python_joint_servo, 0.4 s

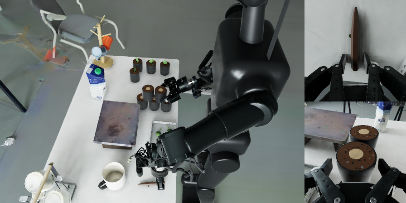R joints -23 -12 53 101 16 -2 23, 311 -171 105, 88 21 -42, 23 -97 0, 89. L joints -72 26 39 -84 19 -8 25, 265 266 11, 0 -1 -100, 18 -98 1, 42. Camera 240 753 1057, 8 -67 -73, -99 -12 0
right.servo_j([-0.409, -0.204, 0.931, 1.760, 0.280, -0.037, 0.400])
right.gripper.move(0.089)
left.servo_j([-1.263, 0.461, 0.681, -1.470, 0.327, -0.143, 0.439])
left.gripper.move(0.042)

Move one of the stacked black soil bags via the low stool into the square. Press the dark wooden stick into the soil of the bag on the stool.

right.servo_j([-0.409, -0.203, 0.933, 1.757, 0.279, -0.036, 0.397])
right.gripper.move(0.081)
left.servo_j([-1.277, 0.466, 0.685, -1.485, 0.322, -0.137, 0.449])
left.gripper.move(0.033)
